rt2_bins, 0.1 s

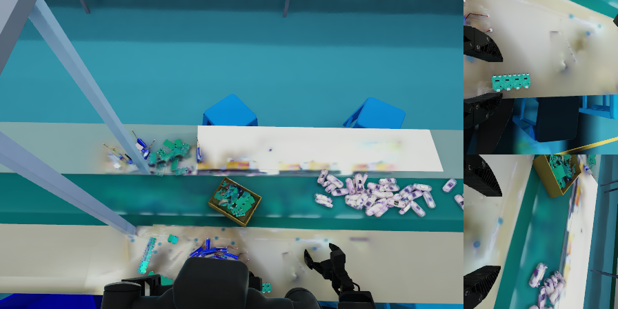R 252 -424 146, 74 19 -65, 25 -97 0, 105. L 91 -135 98, 1 -50 -86, -100 -2 0, 52. Camera 58 -38 1457, 44 0 -90, 1 -100 1

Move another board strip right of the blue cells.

0 128 128 128 128 128 128 0 129 150 130 126 129 123 125
